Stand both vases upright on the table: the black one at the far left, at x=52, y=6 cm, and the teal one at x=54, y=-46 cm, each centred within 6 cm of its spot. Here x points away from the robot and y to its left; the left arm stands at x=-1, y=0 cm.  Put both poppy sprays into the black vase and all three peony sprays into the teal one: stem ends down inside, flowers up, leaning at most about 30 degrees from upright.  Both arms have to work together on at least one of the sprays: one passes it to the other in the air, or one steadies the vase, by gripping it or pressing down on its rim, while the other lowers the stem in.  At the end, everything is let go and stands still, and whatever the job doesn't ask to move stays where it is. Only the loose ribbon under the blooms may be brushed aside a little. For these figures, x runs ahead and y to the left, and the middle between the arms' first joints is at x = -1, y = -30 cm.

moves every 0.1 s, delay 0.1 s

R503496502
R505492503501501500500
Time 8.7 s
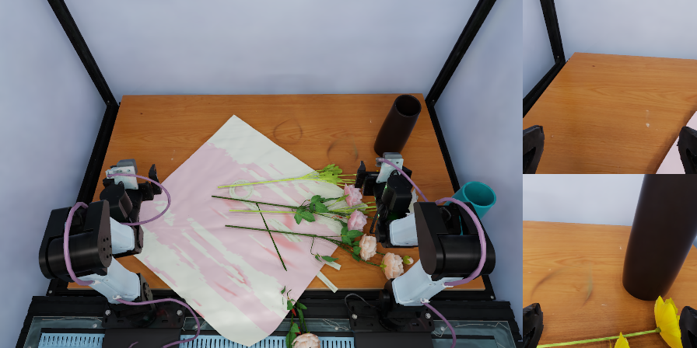C558 R580711390509524597600494492089 L409709387492520598600498509088

R511480508503502501500
R516467513507503502500
R523453518510504502500
R525448520511504502500
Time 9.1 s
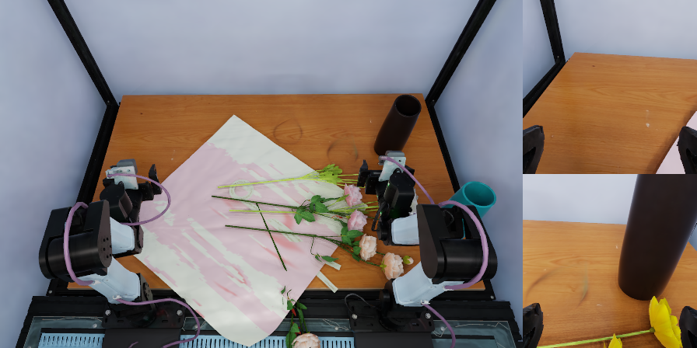C558 R582708391511524596599495490089 L409709387492520598600498509088

R523451519509504503500
R522455517508503503500
R516464514506502504500
R513471510505501504500
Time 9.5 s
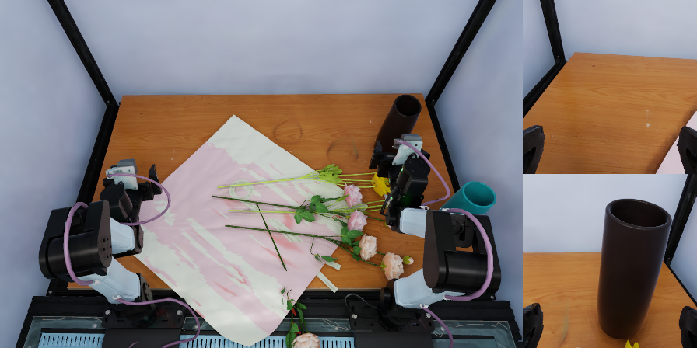C558 R590696397516516597599496485089 L409709387492520598600498509088

R506480506504500503500
R503484504504500503500
R502484503504500502500
R502484503504500502500
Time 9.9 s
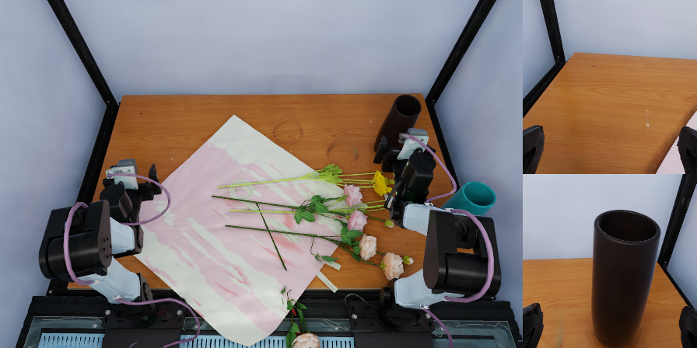C558 R592694398516516597599497484089 L409709387492520598600498509088

R502483503504500502500
R502483503505500502500
R502483503505500501500
R501489502503500501500
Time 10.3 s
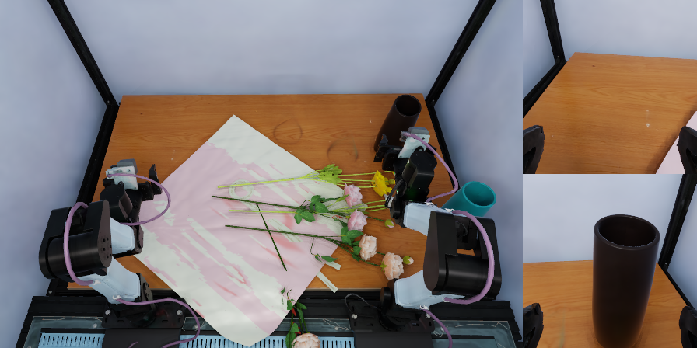C558 R592692399516515598599499484089 L409709387492520598600498509088

R500494501
R500497500
hold
hold
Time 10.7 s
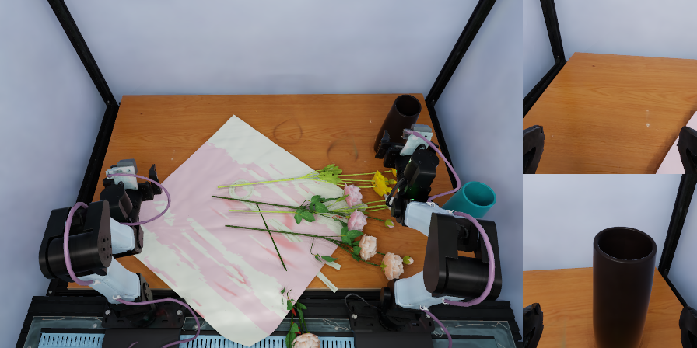C558 R592689399516513598599500484089 L409709387492520598600498509088

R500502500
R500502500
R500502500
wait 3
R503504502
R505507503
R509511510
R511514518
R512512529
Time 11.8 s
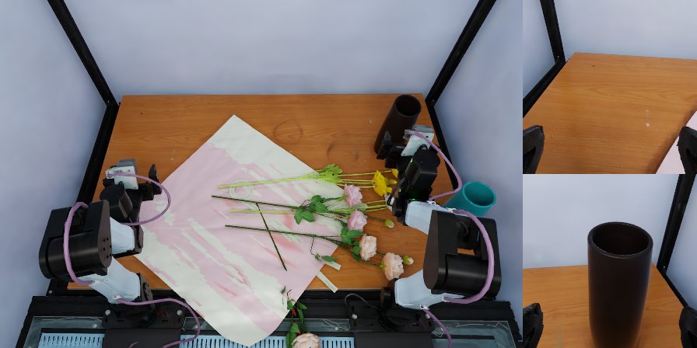C558 R595693401517515597599500483089 L409709387492520598600498509088

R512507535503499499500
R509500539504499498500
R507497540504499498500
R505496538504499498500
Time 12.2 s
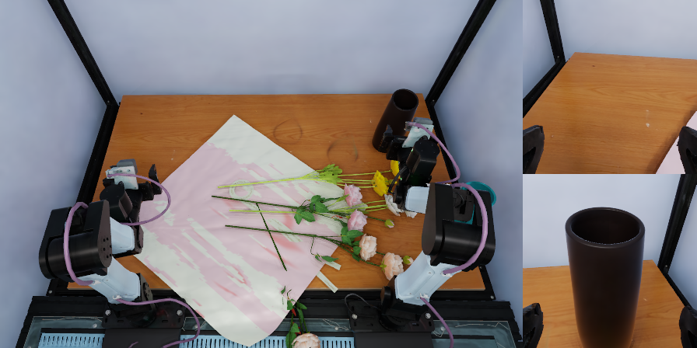C558 R598696412517515597599501483089 L409709387492520598600498509088

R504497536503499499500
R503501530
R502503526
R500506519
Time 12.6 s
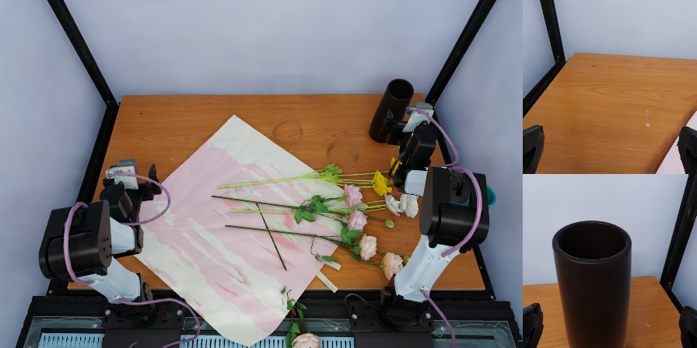C558 R600693421517512598599501483089 L409709387492520598600498509088

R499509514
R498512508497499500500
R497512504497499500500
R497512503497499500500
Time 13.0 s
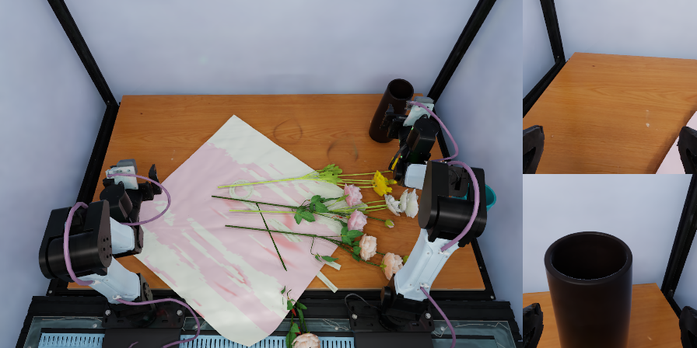C558 R601692425517511598599500483089 L409709387492520598600498509088

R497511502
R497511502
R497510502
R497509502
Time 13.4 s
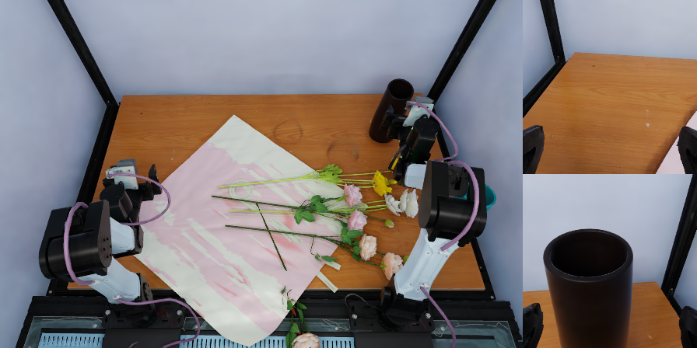C558 R601694425517512598599501483089 L409709387492520598600498509088

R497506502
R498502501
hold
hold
